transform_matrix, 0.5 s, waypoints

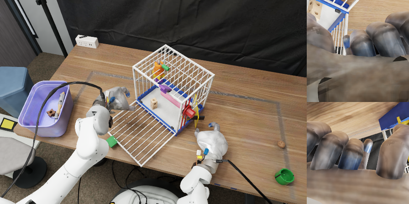R 528 -168 60, 72 38 -58, -50 86 -5, 45, tips -50 -142 220, -54 -208 221, -19 -163 137, 1 -168 131, 22 -172 125. L 538 169 152, 27 -37 -89, 80 60 -1, 57, tips -48 130 216, -50 208 218, -11 152 137, 10 155 132, 31 158 127. Camera 35 -43 880, 58 12 -80, 21 -98 0
right matrix: -0.484 -0.502 0.717 0.528 -0.326 0.864 0.385 -0.168 -0.812 -0.047 -0.582 0.060; gripper: 0.045; thumb: -0.050 -0.142 0.220; index: -0.054 -0.208 0.221; middle: -0.019 -0.163 0.137; ring: 0.001 -0.168 0.131; little: 0.022 -0.172 0.125
left matrix: -0.535 0.800 0.273 0.538 0.707 0.600 -0.374 0.169 -0.464 -0.007 -0.886 0.152; gripper: 0.057; thumb: -0.048 0.130 0.216; index: -0.050 0.208 0.218; middle: -0.011 0.152 0.137; ring: 0.010 0.155 0.132; little: 0.031 0.158 0.127

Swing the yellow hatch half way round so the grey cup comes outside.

right matrix: -0.493 -0.479 0.727 0.526 -0.306 0.877 0.370 -0.150 -0.815 -0.040 -0.579 0.058; gripper: 0.046
left matrix: -0.534 0.800 0.274 0.538 0.707 0.600 -0.374 0.169 -0.464 -0.006 -0.886 0.152; gripper: 0.060; index: -0.049 0.207 0.218
